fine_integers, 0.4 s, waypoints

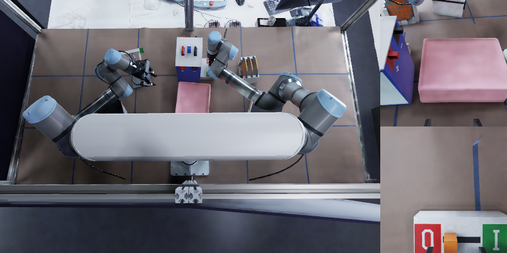R 649 -158 94, -1 0 -100, -100 5 1, 57. L 434 205 302, -6 -57 -82, -99 11 0, 52. Camera -141 -15 1607, 21 1 -98, -1 -100 -1
64883,-15801,9448,21589,-22794,-91,5661,43441,20491,30166,17594,-19548,5510,5176

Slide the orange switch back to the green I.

64781,-15731,6525,21619,-22796,-82,5635,43437,20488,30162,17614,-19538,5512,5181
